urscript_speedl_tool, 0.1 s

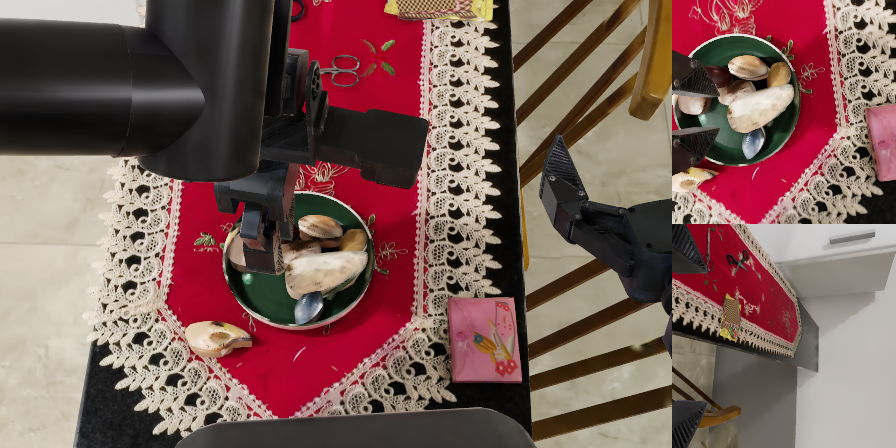R 214 676 478, -15 25 96, 99 2 15, 103. L -66 817 449, 1 100 1, -19 1 -98, 29. Camera 879, -1 87 50, 100 1 0

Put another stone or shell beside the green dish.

speedl(in_tool([0.000, 0.000, 0.000, 0.00, 0.00, 0.00]), a=5) # right
rq_move(0) # right
speedl(in_tool([0.071, -0.124, 0.006, -0.01, 0.06, 0.06]), a=5) # left
rq_move(183) # left
